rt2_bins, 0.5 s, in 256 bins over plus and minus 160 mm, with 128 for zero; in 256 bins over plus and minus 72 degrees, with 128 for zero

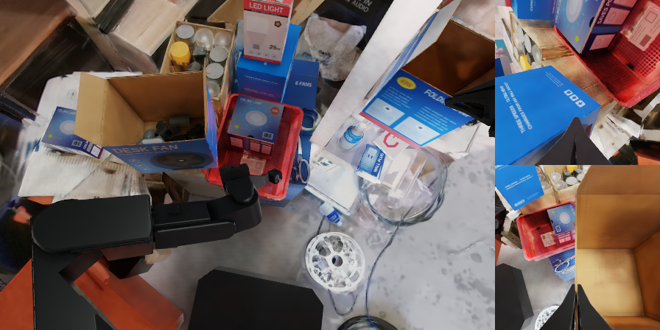R 650 -237 547, 32 65 -69, 90 -43 1, 2. L 525 161 304, 66 35 -67, -61 -28 -74, 0. Camera 349 86 976, 27 5 -96, 17 -99 0

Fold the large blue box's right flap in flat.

0 128 128 128 128 128 128 255 143 137 154 130 118 141 255
